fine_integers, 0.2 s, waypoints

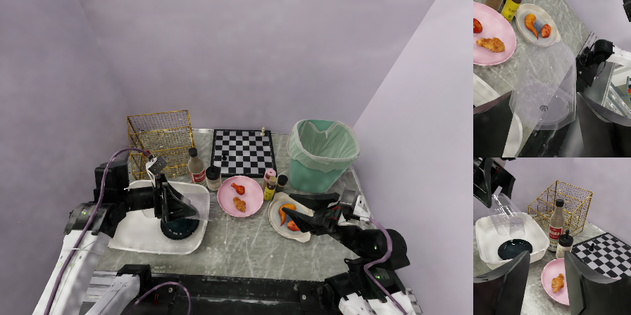R 174 -127 331, 48 84 25, 86 -51 9, 40. L 182 156 274, 35 -90 -26, -68 -44 58, 69. Camera -75 20 809, 63 1 -77, 4 -100 3
17375,-12669,33056,-13248,-8558,-17978,3974,18154,15634,27428,18625,-5250,8920,6881

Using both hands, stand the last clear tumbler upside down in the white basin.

18021,-12739,31467,-13658,-8599,-17890,4038,16429,18450,24561,20283,-6149,8361,2783
